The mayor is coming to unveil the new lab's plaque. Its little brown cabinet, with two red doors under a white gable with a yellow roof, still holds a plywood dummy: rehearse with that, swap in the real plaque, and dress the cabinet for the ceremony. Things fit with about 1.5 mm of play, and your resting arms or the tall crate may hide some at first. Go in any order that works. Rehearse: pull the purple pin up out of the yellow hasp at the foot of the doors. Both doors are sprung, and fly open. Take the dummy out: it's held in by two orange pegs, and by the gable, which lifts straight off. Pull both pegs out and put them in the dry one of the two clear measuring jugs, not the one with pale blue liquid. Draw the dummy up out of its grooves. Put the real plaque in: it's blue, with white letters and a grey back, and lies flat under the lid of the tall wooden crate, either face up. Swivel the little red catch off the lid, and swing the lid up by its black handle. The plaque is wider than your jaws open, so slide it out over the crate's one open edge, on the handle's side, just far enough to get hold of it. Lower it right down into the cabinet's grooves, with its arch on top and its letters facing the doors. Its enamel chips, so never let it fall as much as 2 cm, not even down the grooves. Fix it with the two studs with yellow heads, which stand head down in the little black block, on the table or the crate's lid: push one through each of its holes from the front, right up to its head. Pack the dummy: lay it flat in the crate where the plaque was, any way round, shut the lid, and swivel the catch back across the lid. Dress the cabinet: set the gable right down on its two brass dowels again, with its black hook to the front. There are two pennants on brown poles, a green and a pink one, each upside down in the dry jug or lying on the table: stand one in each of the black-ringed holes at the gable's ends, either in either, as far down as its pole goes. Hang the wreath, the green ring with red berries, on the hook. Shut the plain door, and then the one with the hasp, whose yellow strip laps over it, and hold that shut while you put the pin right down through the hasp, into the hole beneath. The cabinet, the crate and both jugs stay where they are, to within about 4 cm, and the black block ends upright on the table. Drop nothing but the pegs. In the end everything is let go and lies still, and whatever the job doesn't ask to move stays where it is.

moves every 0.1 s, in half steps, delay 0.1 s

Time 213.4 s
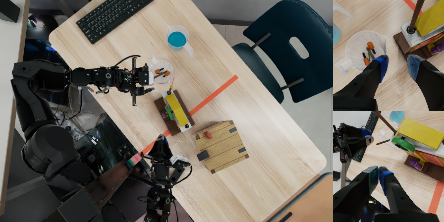C586 R493714245503540592566568468000e484692143 L486731290568573504502503400026e403668283

R509468496492500530500 L498506502504476520500
R508474498496500523500 L498506502504476520500
R506480499497500515500 L498506502506476519500
R502490500498500509500e480514512 L500508502506478519500
R502492502e472516514 L500508500504480518500
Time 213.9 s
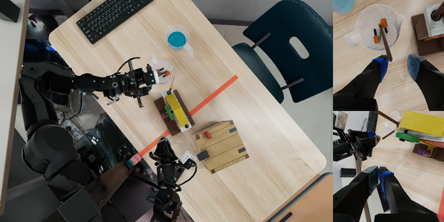C586 R495709244494546589549579463000e486693145 L482735292547585523525512404026e406672284

L504502499502486510500
L503502504504488509500
L497506507505484513500
Re479508508 L501506504504486511500
Re475510509 L503504504504490509500
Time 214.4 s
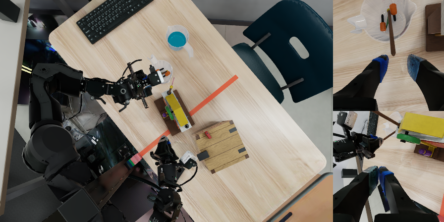C586 R495708244494546589549579463000e482695147 L480737293531590532537519409026e412676284

L501504504502490510500
L503500504501494504500e509514494
L507496503e501512494
L506498499
L504500497
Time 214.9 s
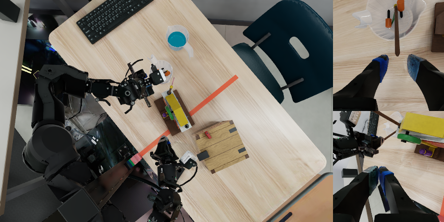C586 R495708244494545589549579463000e480696148 L480738294524591535541523412026e415678284

L504498499
L504498499
hold
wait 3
L504518507498500502500
L507538515497502507500
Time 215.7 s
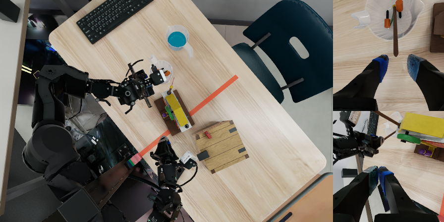C586 R495708244494545589548579463000e480696148 L480738294524591535541523412026e416679283

L505544517497500507500
L507542515
L502526508500500502474
L496512501498500502474
L498504498498502500488
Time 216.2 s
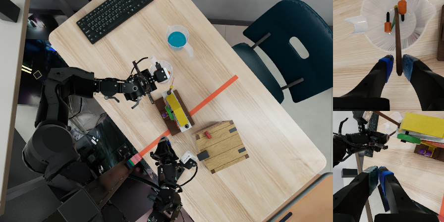C586 R495708244494545589548579463000e480696148 L482746298522592534541523411010e419682282

L498502500500500500493e497508495
L498502500500500502494e497508495
L498504498498500502494
L491478494
L484452489
